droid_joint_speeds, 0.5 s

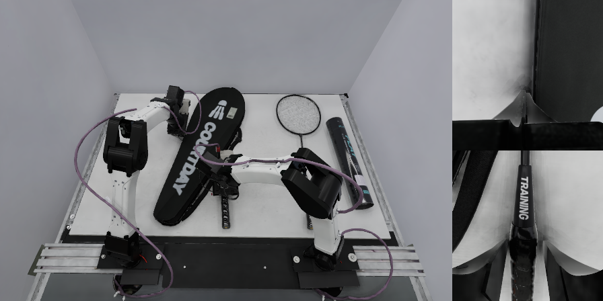R joints 55 112 72 -34 18 50, 229 10 15, 40 5 -92, 12 -99 -1, 37. L joints -12 132 103 -39 0 -4, 489 201 20, 38 -8 -92, -16 -99 1, 0. Camera -163 -7 854, 57 1 -82, 1 -100 -1

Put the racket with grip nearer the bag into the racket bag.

[0.00, -0.02, 0.02, -0.04, -0.01, -0.01, 0.57, 0.01, 0.01, 0.01, -0.01, 0.00, 0.00, 1.00]
